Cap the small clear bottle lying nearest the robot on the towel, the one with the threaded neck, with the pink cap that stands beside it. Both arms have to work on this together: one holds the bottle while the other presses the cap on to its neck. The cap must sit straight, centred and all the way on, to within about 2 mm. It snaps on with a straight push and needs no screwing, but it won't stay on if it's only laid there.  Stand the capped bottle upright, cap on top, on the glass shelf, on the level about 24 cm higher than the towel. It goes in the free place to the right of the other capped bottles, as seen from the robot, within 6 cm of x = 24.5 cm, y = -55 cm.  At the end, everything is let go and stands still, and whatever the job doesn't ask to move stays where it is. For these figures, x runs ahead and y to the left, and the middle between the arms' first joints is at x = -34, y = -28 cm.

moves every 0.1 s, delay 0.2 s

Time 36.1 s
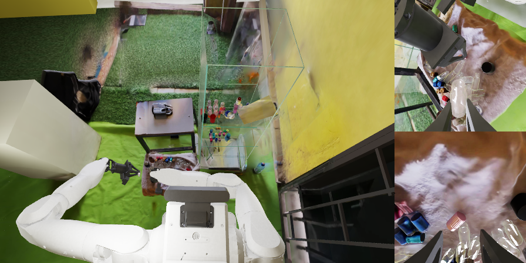C565 R437871334504599513400503502038e537790300 L404841335575566496442561446015e340735258

R504500505498481499500
R504498508498482500500e505498504
R504498508498481500500e504499502
R504500505497482499500
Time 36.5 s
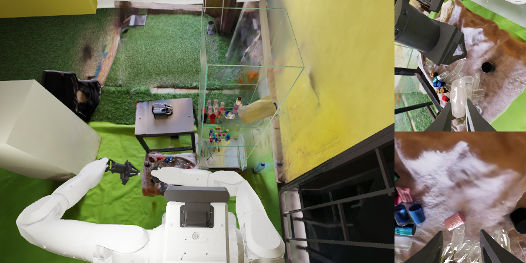C565 R437871335501599510403504475038e538789302 L404841335575566496442561446015e340735258

R504504499497481498500
R503502503497481499500
R502500507498481499500
R502500509498482499500
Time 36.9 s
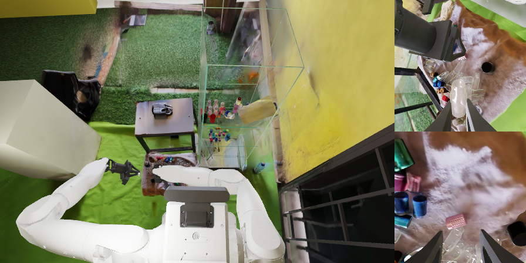C565 R438872334500600505414502450039e539787305 L404841335575566496442561446015e340735258

R502502506498482499500
R500503502498482499500
R500501502499487499500
R500499503500492499500
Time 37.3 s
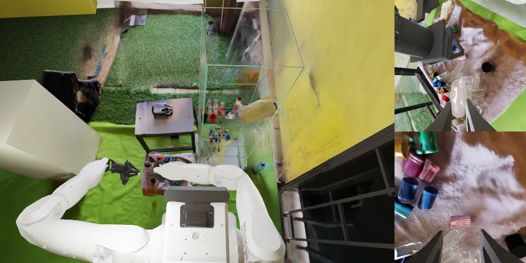C565 R439874336499600501430500429039e539782309 L404841335575566496442561446015e340735258

R499498504500496500500
R500498505
R501499502
hold
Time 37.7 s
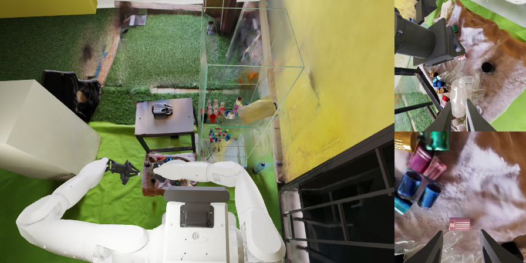C565 R439874336500600500437500422039e537779313 L404841335575566496442561446015e340735258

hold
R501503501
R501506500
R501510500500499499500
R500513498
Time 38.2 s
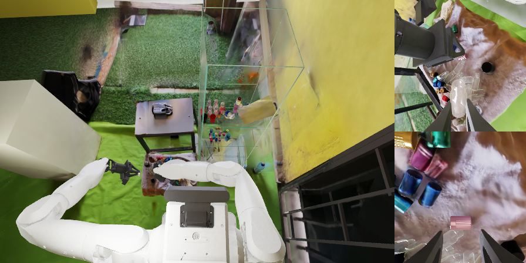C565 R439874337500600500437500422039e537779313 L404841335575566496442561446015e340735258

R500511498
R499509498
R500507498
R500506498
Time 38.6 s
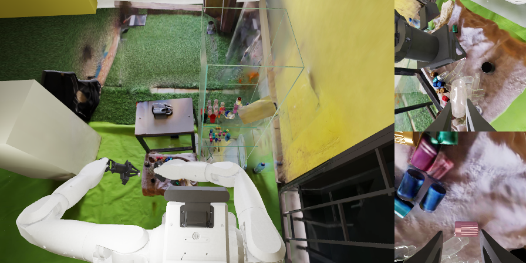C565 R439878338500600501438501422039e536779313 L404841335575566496442561446015e340735258

R499504498500499500461
R499503498500499500461
R499501497499500500476e501504496
R500501498499500500478e501505496
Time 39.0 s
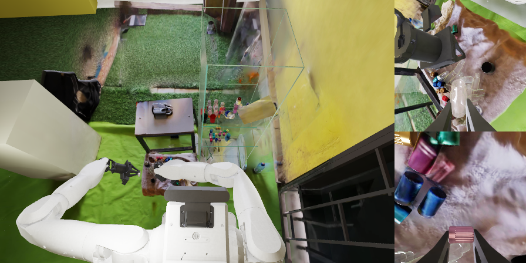C565 R439879338501600501439501421024e535779312 L404841335575566496442561446015e340735258

R501502498500500500478
R502502499500500500478
R501499497
R501497495
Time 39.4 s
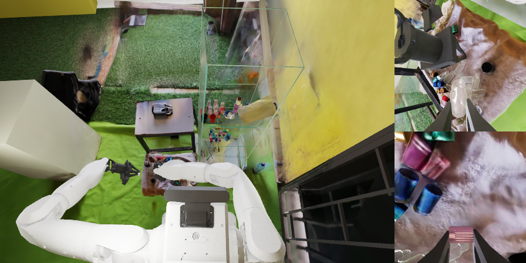C565 R439879338500600500438500421023e534780312 L404841335575566496442561446015e340735258

R501496490
R502497487
R502500484
R501503483
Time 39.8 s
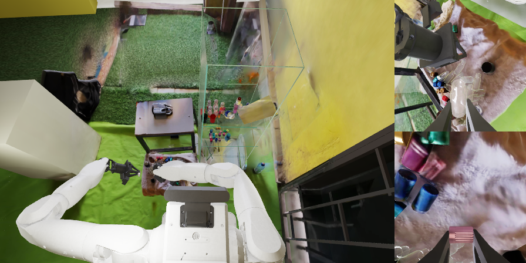C565 R438878336500600501439501421023e535780312 L404841335575566496442561446015e340735258

R500505487e503511489
R501506492e502511489
R503507494
R504507496
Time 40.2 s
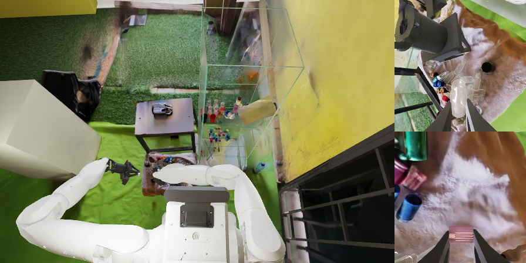C565 R438878331500600501439500421023e537782310 L404841335575566496442561446015e340735258

R502504498500500499515
R501502499500500499515
R501502498500500500513
R502502498
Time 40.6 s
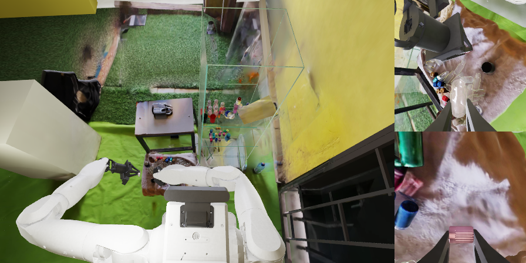C565 R438879331500600501438500421029e537784308 L404841335575566496442561446015e340735258

R502502498
R500501498
R501501498
R501497498
R501494498
R501488499500501500500
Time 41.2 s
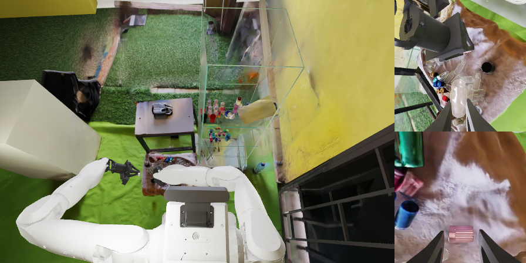C565 R438879331500600501438501421036e537784308 L404841335575566496442561446015e340735258

R501483500500504500500
R501487499500510500500
R501493498501514500500
R500500494502517500500
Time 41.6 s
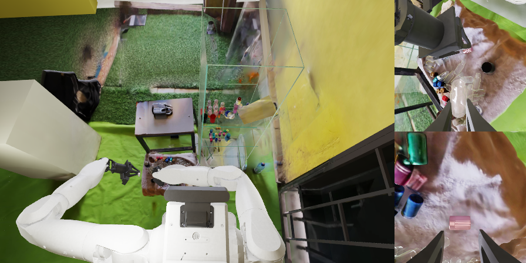C565 R438875330500600502437501422036e539784308 L404841335575566496442561446015e340735258

R500502491501518501500
R500502491501519501500
R500501494502519501500
R500500495502519500500
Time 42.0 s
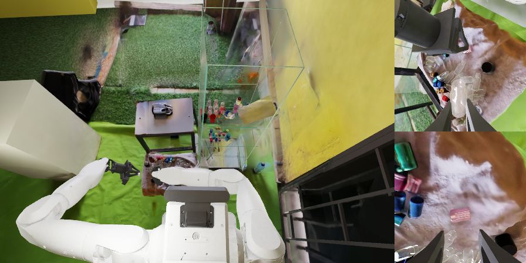C565 R438872331500600506419504442036e539788304 L404841335575566496442561446015e340735258

R500500494501518500500
R499500494501518501500
R499500494502519501500e498513481
R499500493502519501500e496513480
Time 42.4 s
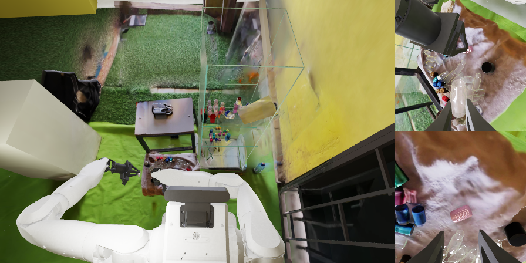C565 R438871331502600509407505463036e539791300 L404841335575566496442561446015e340735258

R499502491502518500500
R499502492502518500500
R497499494502519501500
R497498496502519501500
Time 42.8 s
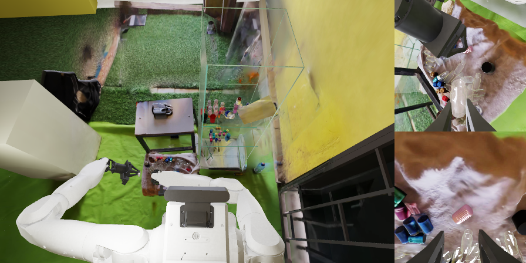C565 R439871330505599512400505494036e538795293 L404841335575566496442561446015e340735258

R498499496502518500500
R498501495502518500500
R498503495502519501500
R499505496502519501500
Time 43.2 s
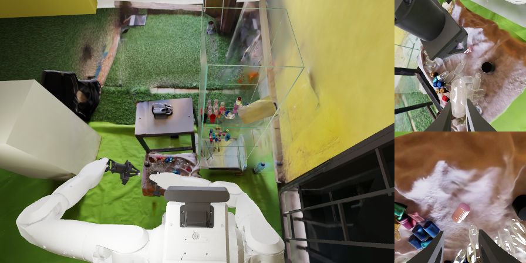C565 R438870330507599514402504518036e536798289 L404841335575566496442561446015e340735258

R501507497502518500500e494502495
R501507497502518500500e494500497
R501505499503517500500
R500503499502512500500
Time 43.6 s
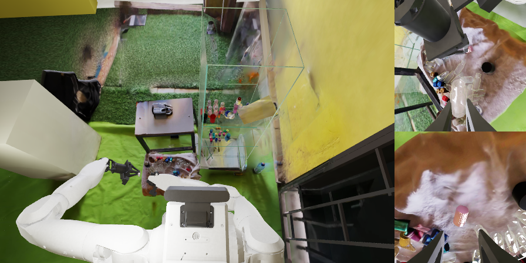C565 R438872329511598516412502547036e533799285 L404841335575566496442561446014e340735258

R499503498500508500500
R500503497499504500500
R500502497
hold
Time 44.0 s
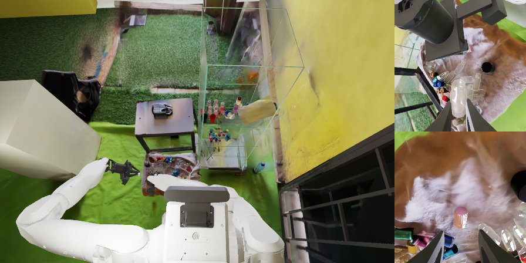C565 R438872330513598517420500560036e531799284 L404841335575566496442561446014e340735258

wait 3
R500504499
R500508500
R500512500
R500512500
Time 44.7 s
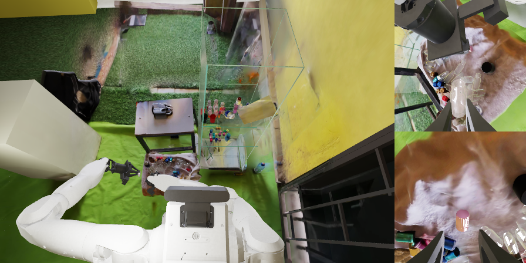C565 R438873329513598516421501561036e531800283 L404841335575566496442561446014e340735258

R500510499
R499506500
R499506500e499497505
R499507500e499497505
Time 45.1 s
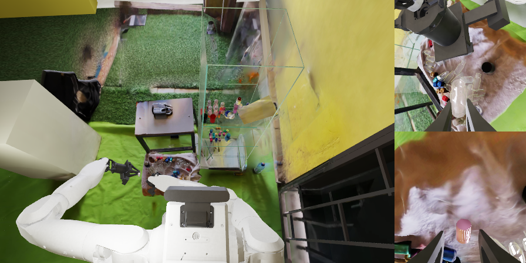C565 R439878329514598516421501562036e530800282 L404841335575566496442561446014e340735258

R501506501
R500502505
R499502505
R499501504
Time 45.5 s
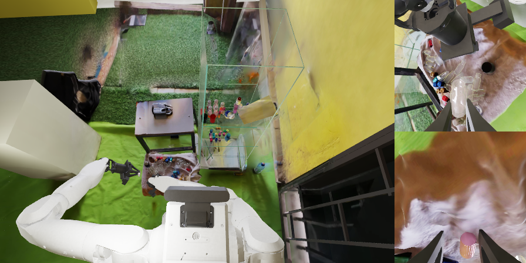C565 R439881328514598516421501561036e530800282 L404841335575566496442561446014e340735258

R499501503
R499501504
R499501504
R499501503
R499501503
R499501504
R499501504
R499501504
R499501503
R499501503
R499501504
R499501504
R499500504
R499499504
R499499505
R499498506
R500498506
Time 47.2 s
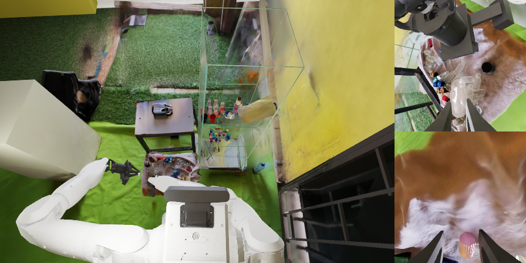C565 R439881328514598516421501561036e529800283 L404841335575566496442561446014e340735258

R500499506
R500499504501500500464
R499499503501500500464
R499499503500500500479
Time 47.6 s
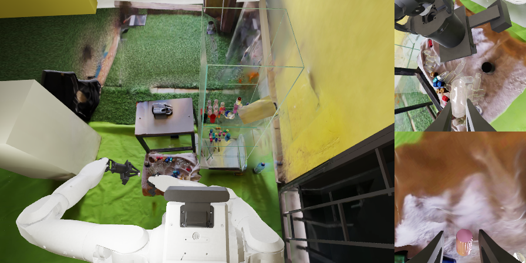C565 R439881329514598516421501562029e529800283 L404841335575566496442561446014e340735258

R499499502500500501486
R499499502501500500486
R500499503501500500486
R499499502
R500499502
R500499502
R500499502
R500499502
R500500502
R500499502
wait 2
R500496501
R499493501
R501485502500500501490
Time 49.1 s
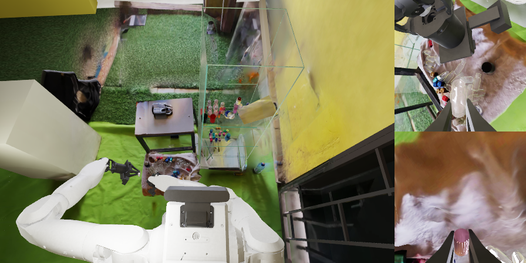C565 R439880330514598516421501562014e529799283 L404841335575566496442561446014e340735258

R503479502499501502490
R508476502499504506490
R513478503499507509490
R520483501498509512490e540506499
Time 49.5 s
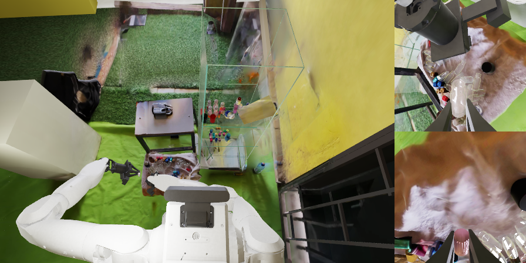C565 R437873329510598516422498562014e532799284 L404841335575566496442561446014e340735258

R523489499497510514490e544508492
R526491498497511514490 L502501500501502501490
R525491497496511514490 L503503499502503503490
R523491494496510515490 L508506499505507506490
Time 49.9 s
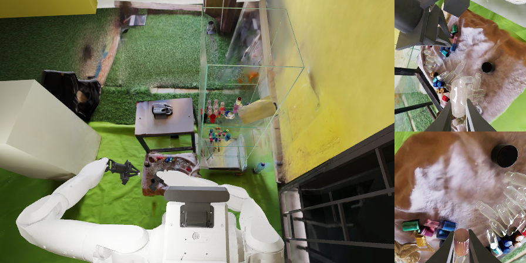C565 R443864332494599515432485572014e546801283 L404841335575566496442561446014e340735258

R522490494497511515490 L513507498508510509490
R523491493496511515490 L517508498510512510490
R522491493496510515490 L520508498510513510490
R522490493496510515490 L518510498510513510490e502501509
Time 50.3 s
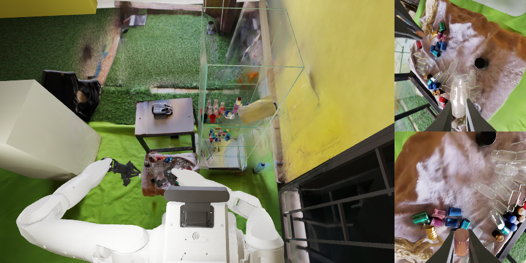C565 R451857333473595514449474582014e560805273 L406844334566575495430558458014e341735258

R521490493496511515490 L518509498510513510490e502501510
R520490492496510515490 L517508501511514512490
R520491491496510515490 L519506503511513511490
R520490492497510515490 L520508500510513510490
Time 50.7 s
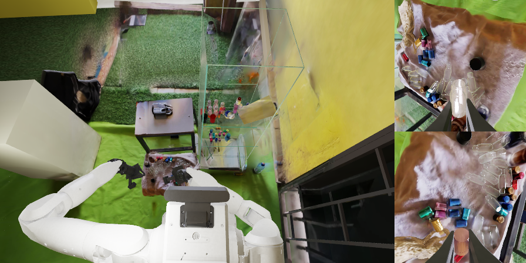C565 R459851333455588517471468590014e570808260 L411849333552585495416550480014e341735261

R519490492497510515490 L519509497509513511490
R518490491496509515490 L519510495509513510490
R518489492496510516490 L520510496509513510490
R519488493497510516490 L518511496509512511490
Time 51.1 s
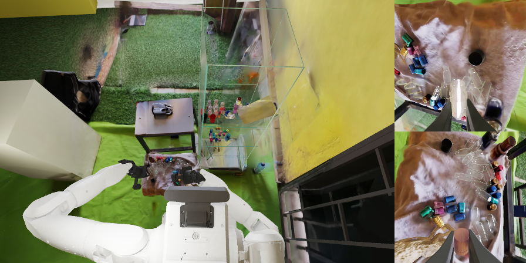C565 R466845333439576523492466594014e577809245 L417852334537593500407537504014e343738264

R518489492497510515490 L519511496509513510490
R518490492496510515490 L521515494509513509490
R517488493496510516490 L521521493509512509490
R516488494497510515490 L522528491507510508490
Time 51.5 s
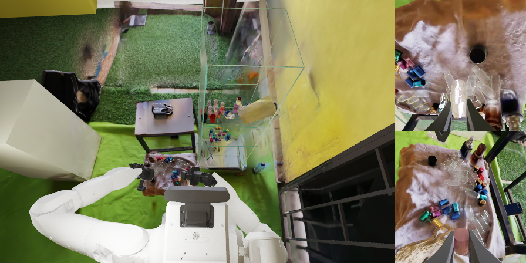C565 R473839333429564530512469594014e579808231 L422855333524597508405522523014e345741266

R515489494497509515490 L523533491506510508490
R508493494498506510490 L519524493503507505490e513526503
R509492495498507511490 L513522495502504503490e511523498
R512487497497509514490 L507525494502503503490
